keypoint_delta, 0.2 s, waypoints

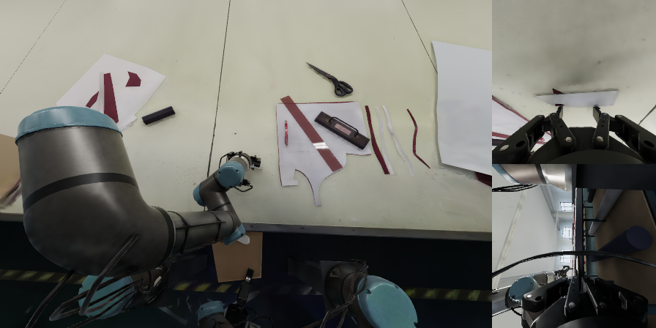R 3 802 -90, 34 0 94, 1 100 0, 5. L -6 784 376, 16 79 59, -97 0 26, 68. Camera 794, -1 92 39, 100 1 0

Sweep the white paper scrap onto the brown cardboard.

R500500500500505500500495500 L492499439487500492482500512
